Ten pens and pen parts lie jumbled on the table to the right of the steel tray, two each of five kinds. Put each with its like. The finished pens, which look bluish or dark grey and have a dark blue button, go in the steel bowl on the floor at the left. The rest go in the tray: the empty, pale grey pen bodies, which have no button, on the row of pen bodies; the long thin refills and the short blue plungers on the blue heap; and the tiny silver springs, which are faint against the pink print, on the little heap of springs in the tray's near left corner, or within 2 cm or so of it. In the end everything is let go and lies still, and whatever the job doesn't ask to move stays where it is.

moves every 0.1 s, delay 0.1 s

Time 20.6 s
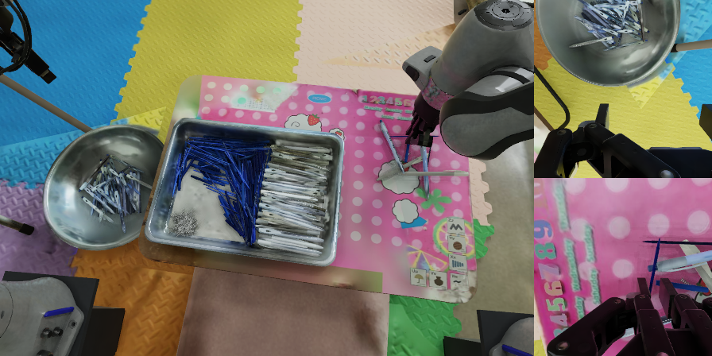C568 R576678340500600500479500402019e614526274 L378641363500600500422500563089e379513262

hold
R501500500500500500481
R501500499500500500481
R501499499500500500485
R501499499500500500495
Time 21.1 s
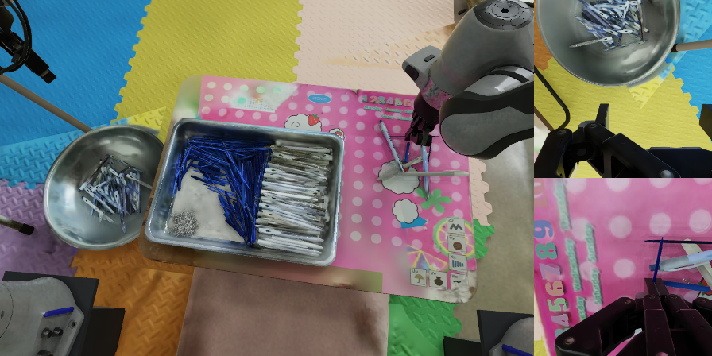C568 R576678340500600500479500402003e614526274 L378641363500600500422500563089e379513262

R500499499
R500499499
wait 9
R500491499
R500483499
R499463499
R499447497
R489438492499506501498
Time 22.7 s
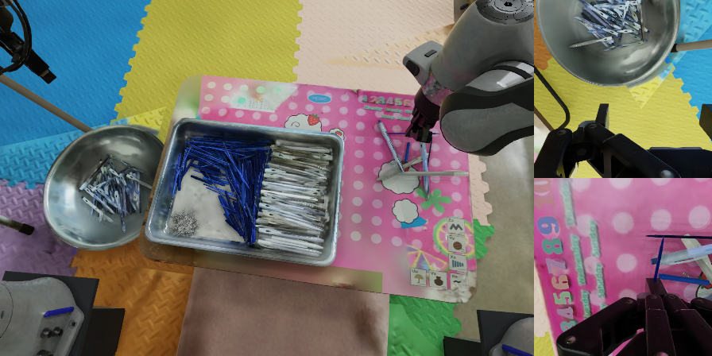C568 R575674341500600501478500402002e614525271 L378641363500600500422500563089e379513262

R480435488500510502498
R459450479501518504498
R442466473501524505498
R428483467501530506498
R419494466501533507498
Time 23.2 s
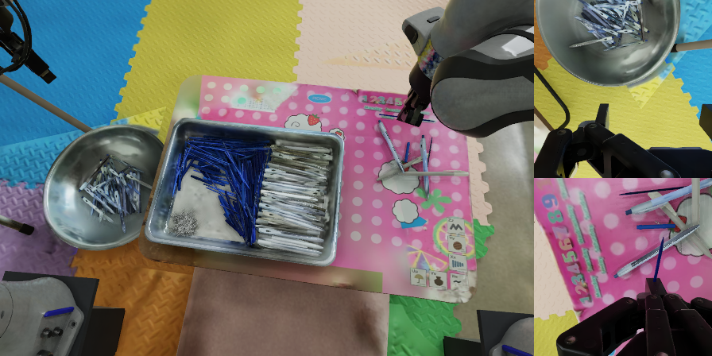C568 R562655339496600504460502409002e610518257 L378641363500600500422500563089e379513262

R414499468503535507498
R413501472504536508498
R412503475505536507498
R413504479505535507498
R436505490503526505498
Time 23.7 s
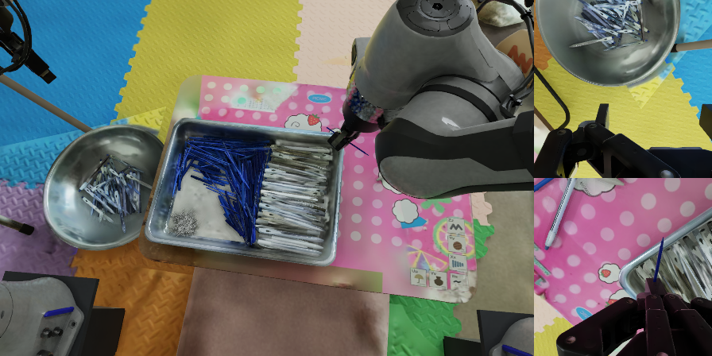C568 R531653325492599512425502434002e603518254 L378641363500600500422500563089e379513262

R434506492503526505498
R430507492504529504498
R422507490505532504498
R417508485505533502498
R424517487504529501498
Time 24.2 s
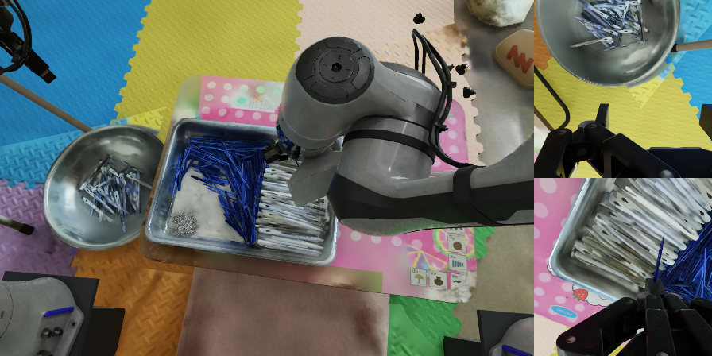C568 R505652317491597521406499465002e593522257 L378641363500600500422500563089e379513262

R433526492504525500498
R453541500503518499498
R470552506502512498498
R484554510501507498498
R492550511500504498498
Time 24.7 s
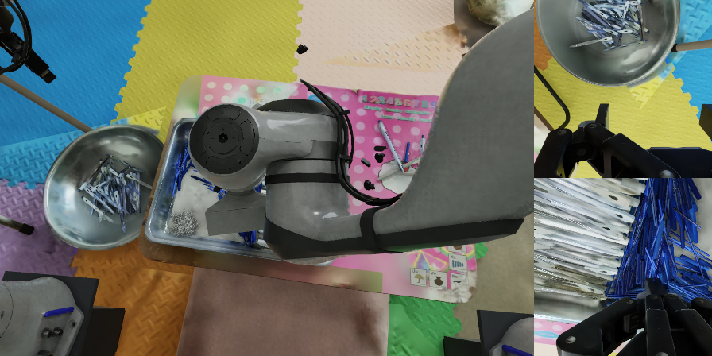C568 R485661311496596527401499490002e578531261 L378641363500600500422500563089e379513262

R494538510
R494528508
R494518506
R494511505
R495507504
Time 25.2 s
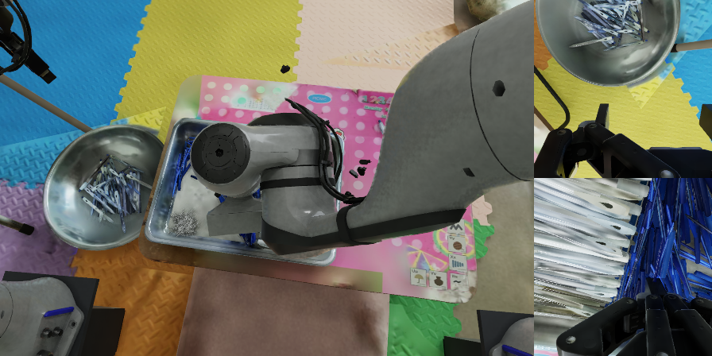C568 R484672313498596527400500493002e572537265 L378641363500600500422500563089e379513262

R495506504
R496506503
R497507503
R497506502
R498505502
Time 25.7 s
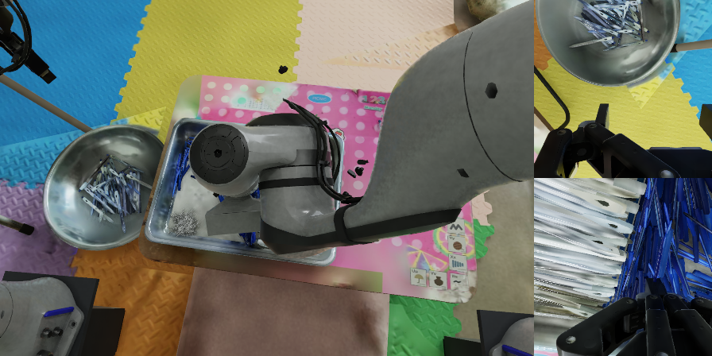C568 R484672313498596527400500493002e571538265 L378641363500600500423500563089e379513262

R498503501
hold
hold
hold
hold
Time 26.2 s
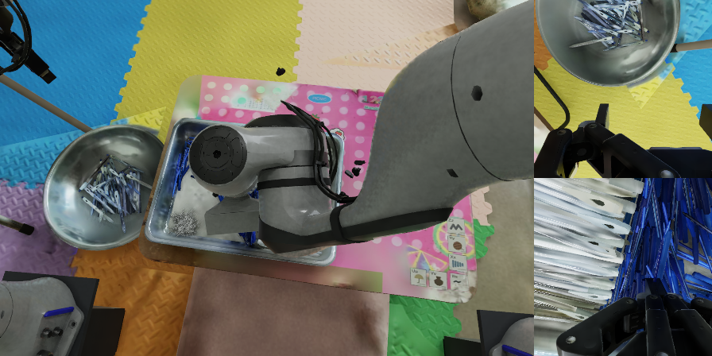C568 R483674314498596527400500493002e571539266 L378641363500600500423500563089e379513262

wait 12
R501499500500500500514
R501499500500500500512
R501499500500500500509
R501498500
R502490500
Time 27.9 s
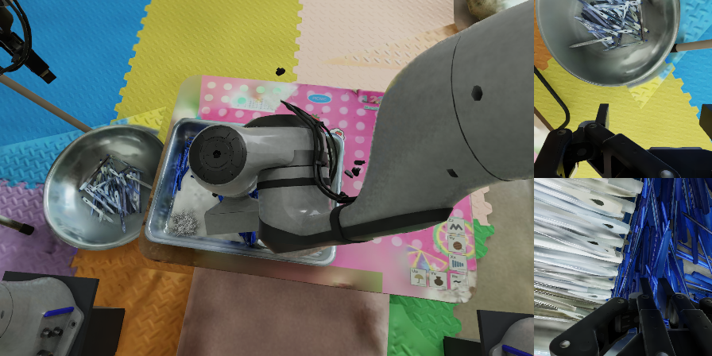C568 R483673314498596527400500493014e571539265 L378641363500600500423500563089e379513262

R502481500
R509467499
R517455498
R539458496497492498500
R558465495495485497500
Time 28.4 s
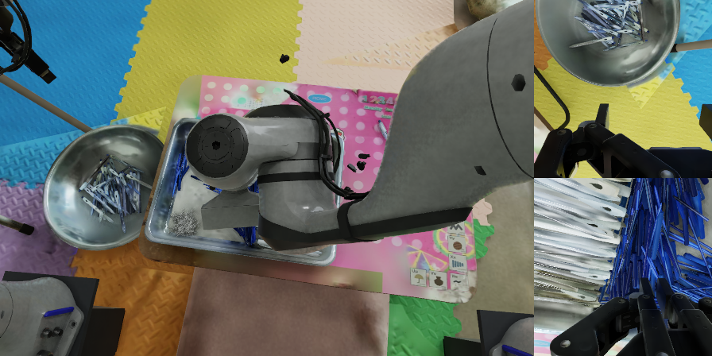C568 R483665316496595530400498492013e575535263 L378641363500600500423500563089e379513262

R581480494492475496500
R594491494491467497500
R598498493490463497517
R575499493493471498517
R568498492494472498513
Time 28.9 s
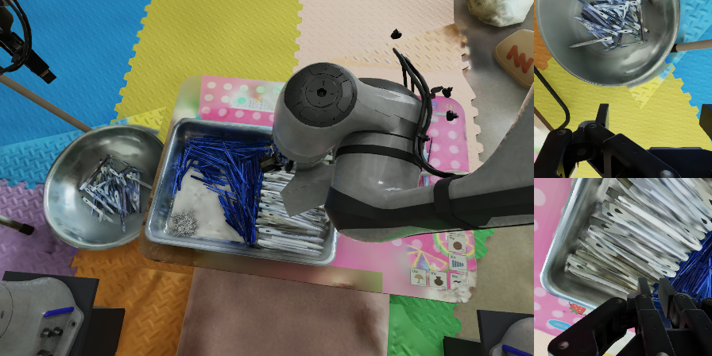C568 R510659317493598520408501462022e591523259 L378641363500600500423500563089e379513262

R545497490496478499500
R549497491496474499500
R540496494497479499500
R550497496496475499500
R541496498497479499500
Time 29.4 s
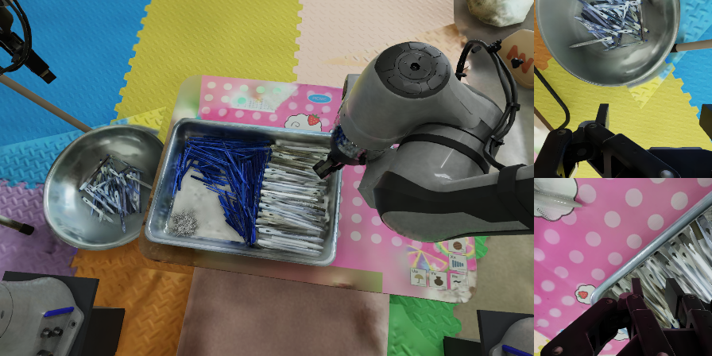C568 R531660316492599511422501438030e601518254 L378641363500600500423500563089e379513262

R552497499497474498500
R542496498498479499500
R556497498497473497500
R568497498497468496500
R580497498497463494500
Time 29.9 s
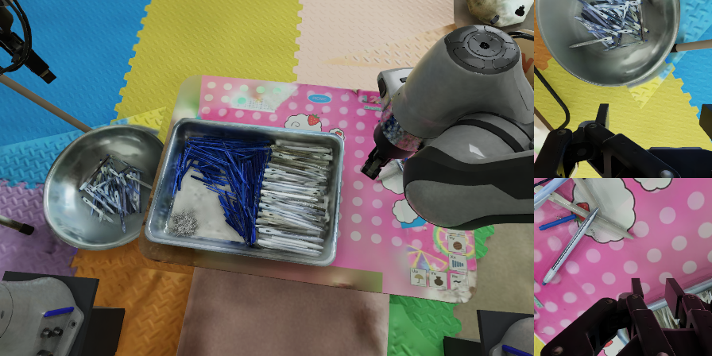C568 R550661316493600505443500418030e605515248 L378641363500600500423500563089e379513262

R582498499497463494500
R578499499497465494500
R566505499498473496500
R555510499498480498500
R539517499499487499500
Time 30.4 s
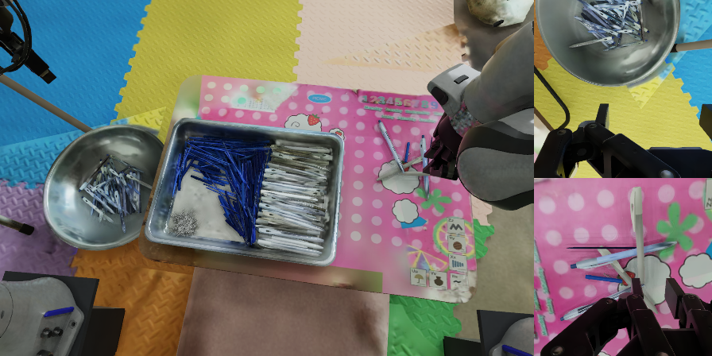C568 R579662316499600500478500402030e609514242 L378641363500600500423500563089e379513262

R527522502500491500500
R513522504501494500500
R504522504500496501500
R499517505500497502500
R497511506
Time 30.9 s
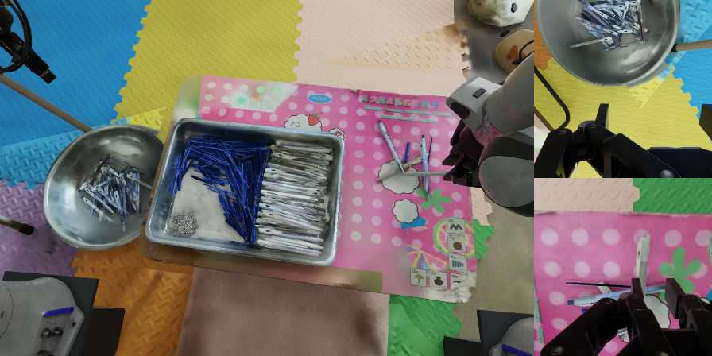C568 R588668315501600499487500401030e611514246 L378641363500600500423500563089e379513262

R497506507
R497503508
R498502508
R498502508
R498503507
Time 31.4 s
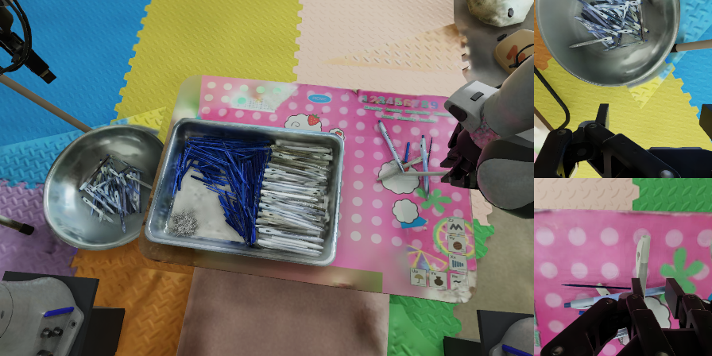C568 R588670315500600500487500401030e612515248 L378641363500600500423500563089e379513262

R498503506
R498502505
R498501503
R498500501
hold
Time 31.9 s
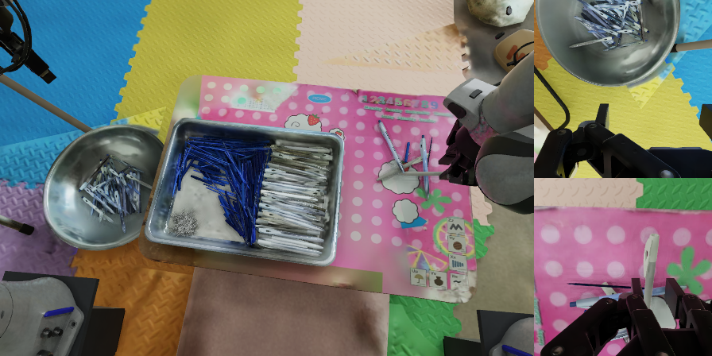C568 R588671317499600500487500401030e612515250 L378641363500600500423500563089e379513262

hold
hold
hold
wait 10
R499504499500500499495
R498507499500500499495
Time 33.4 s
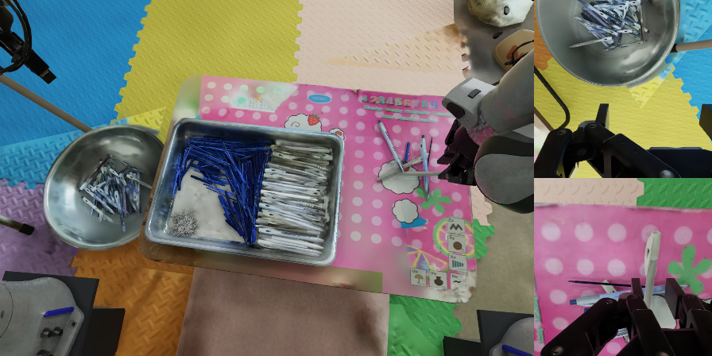C568 R587670317499600500488500401029e612515251 L378641363500600500423500563089e379513262

R497510499
R496512499
R496515500
R496516501
R497516502
